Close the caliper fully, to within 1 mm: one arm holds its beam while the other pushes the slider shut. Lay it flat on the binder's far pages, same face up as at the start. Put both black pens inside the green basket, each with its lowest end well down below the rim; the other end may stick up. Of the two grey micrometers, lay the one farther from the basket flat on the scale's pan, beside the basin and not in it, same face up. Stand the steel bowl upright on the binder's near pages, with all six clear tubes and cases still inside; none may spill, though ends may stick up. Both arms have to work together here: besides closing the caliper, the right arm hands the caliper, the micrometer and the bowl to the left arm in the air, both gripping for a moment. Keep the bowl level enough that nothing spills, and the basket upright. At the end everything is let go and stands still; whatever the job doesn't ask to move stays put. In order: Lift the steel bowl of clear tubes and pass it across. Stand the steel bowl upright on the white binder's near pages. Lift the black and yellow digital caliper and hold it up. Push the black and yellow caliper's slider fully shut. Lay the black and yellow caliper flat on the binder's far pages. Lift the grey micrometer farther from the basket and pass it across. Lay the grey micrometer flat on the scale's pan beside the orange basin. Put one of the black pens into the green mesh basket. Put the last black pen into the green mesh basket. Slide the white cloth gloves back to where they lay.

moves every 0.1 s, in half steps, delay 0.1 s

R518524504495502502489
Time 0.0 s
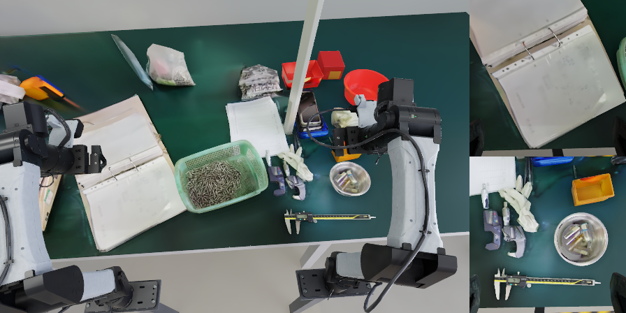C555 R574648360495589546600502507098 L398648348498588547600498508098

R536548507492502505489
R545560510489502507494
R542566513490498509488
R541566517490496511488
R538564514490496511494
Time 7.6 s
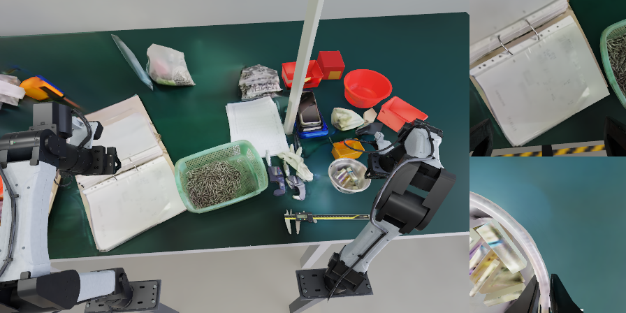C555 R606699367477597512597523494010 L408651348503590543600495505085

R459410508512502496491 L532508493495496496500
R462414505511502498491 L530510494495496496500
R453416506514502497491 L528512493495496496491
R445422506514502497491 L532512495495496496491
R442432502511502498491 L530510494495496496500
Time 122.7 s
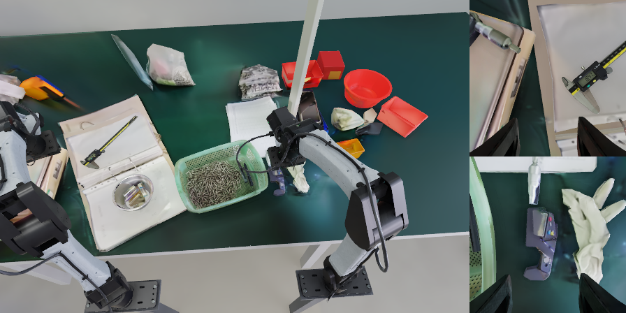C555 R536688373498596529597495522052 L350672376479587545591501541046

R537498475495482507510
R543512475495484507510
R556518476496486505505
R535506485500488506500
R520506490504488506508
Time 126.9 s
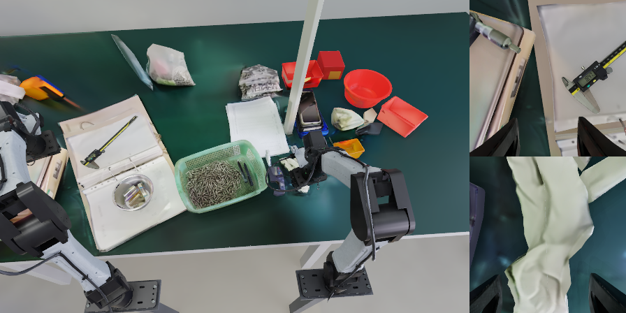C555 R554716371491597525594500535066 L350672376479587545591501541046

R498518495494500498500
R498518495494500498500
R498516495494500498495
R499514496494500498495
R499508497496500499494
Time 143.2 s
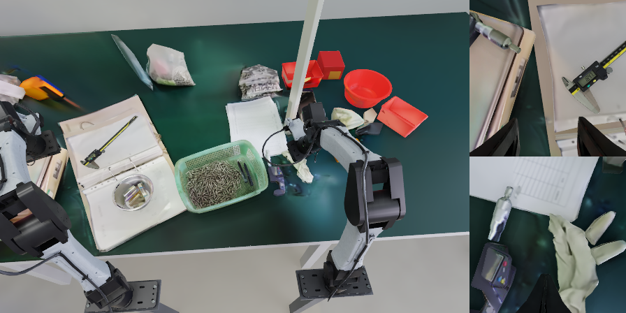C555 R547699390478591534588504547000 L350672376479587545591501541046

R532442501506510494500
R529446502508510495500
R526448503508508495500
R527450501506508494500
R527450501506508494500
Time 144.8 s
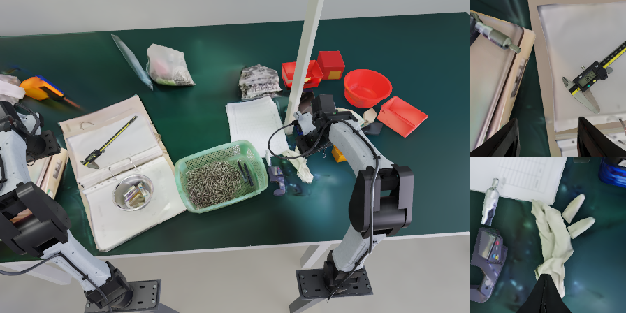C555 R553690388484593533591501541000 L350672376479587545591501541046

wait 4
R517518517500514506500
R533534533498528510500
R546550544496540516500
R544568544491544520500
R542572543488544521500
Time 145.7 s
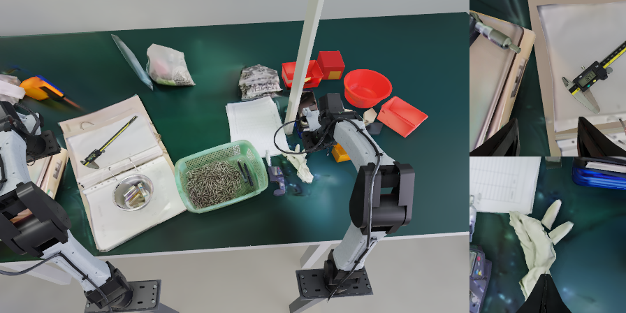C555 R560692393487592538596503527000 L350672376479587545591501541046

R537568543489544524500
R525576537492534521500
R512584530496526518500
R498588512493514512500
R489596490488506510500
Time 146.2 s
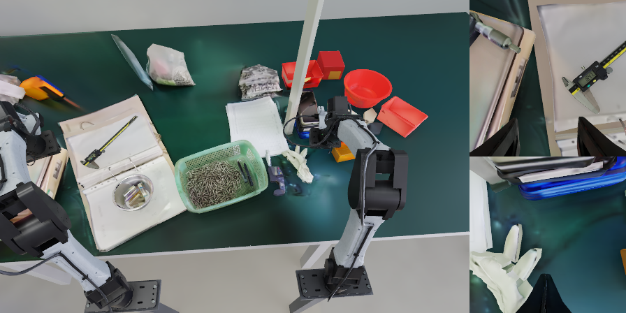C555 R568702403488590542599512502000 L350672376479587545591501541046

R486596480486502510500
R486588480487500508500
R484574479487498506500
R485566477489498507500
R480554480490498505500
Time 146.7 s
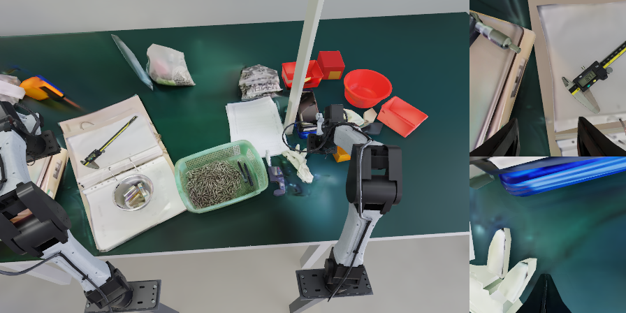C555 R568711404488590542599514499000 L350672376479587545591501541046

R475550480490498505500
R471546481490498505500
R469546480488498504500
R463546480488496504500
R460546481489496502500
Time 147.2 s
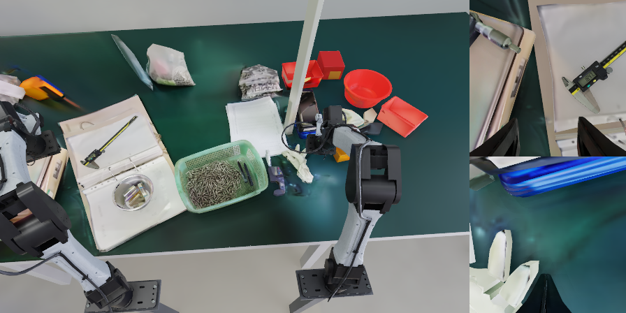C555 R567712404487590542599515498000 L350672376479587545591501541046

R462544482489496502500
R466544483489496502500
R469544485489498502500
R471542485489498500500
R476538485491498501500
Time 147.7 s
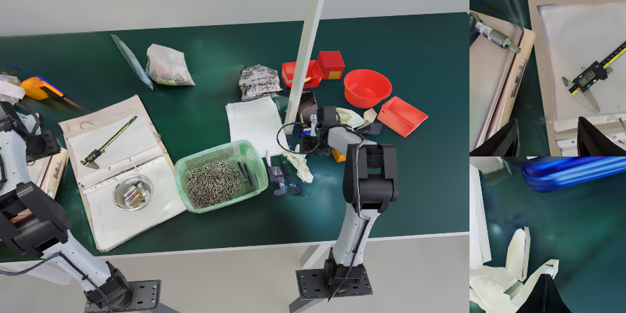C555 R563713404486590541599516499000 L350672376479587545591501541046

R481538487492498499500
R486538486492498499500
R486536486492496499500
R493536485492496499500
R497534484492496499500
R504524484492496499500
R511516483492496499500
R512496483492496499500
R512474485494496500500
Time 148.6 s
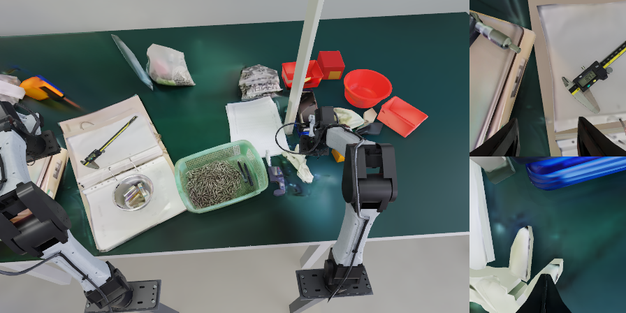C555 R562713403486591540599516498000 L350672376479587545591501541046

R510442491498496499509
R505408504507494498509
R498384493515492495526
R497376478519488490521
R494382457518486485540
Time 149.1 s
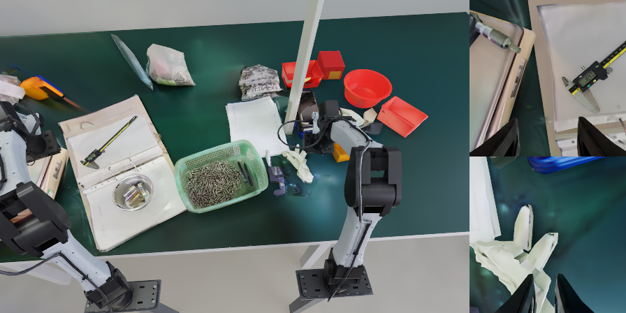C555 R563704398486593534599515498023 L350672376479587545591501541046

R496392447518484481536
R490404435515482478540
R489418426511480476538
R494456445505486481524
R498486470501490485507
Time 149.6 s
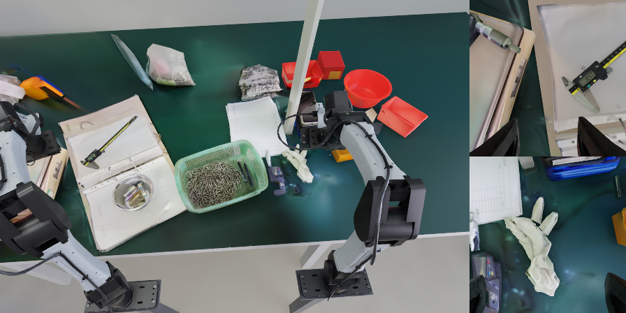C555 R562681388492590544600505506093 L350672376479587545591501541046

R500512483495494492500
R499520485494494494500
R498518489495494496500
R496518488495494496500
R496510492497494497500
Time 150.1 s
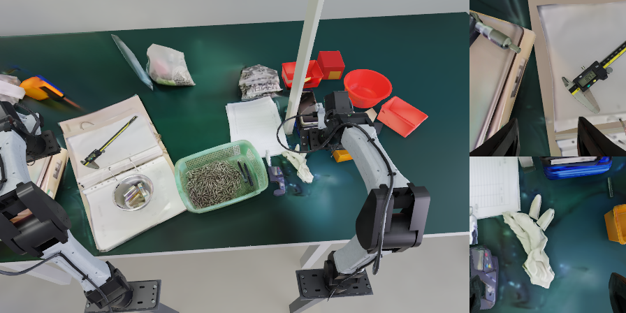C555 R562680386495590544600502508097 L350672376479587545591501541046

R498504495
hold
hold
hold
hold
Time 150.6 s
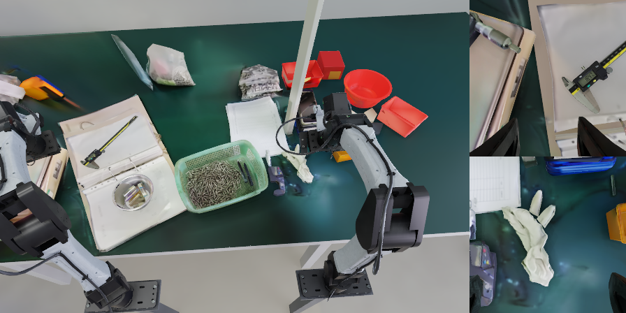C555 R562681385495590543599500510097 L350672376479587545591501541046

hold
hold
hold
hold
hold
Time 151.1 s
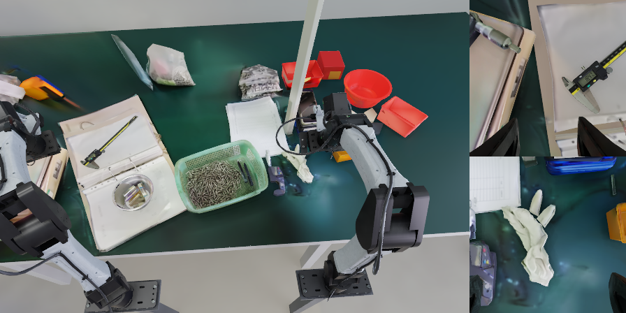C555 R562681385495590543599500510097 L350672376479587545591501541046

hold
hold
hold
hold
hold
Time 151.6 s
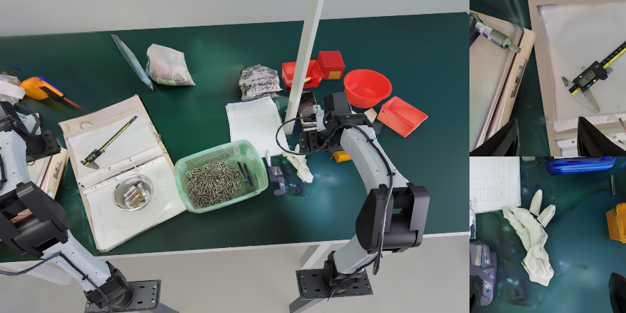C555 R562681385495590543599500510097 L350672376479587545591501541046

done
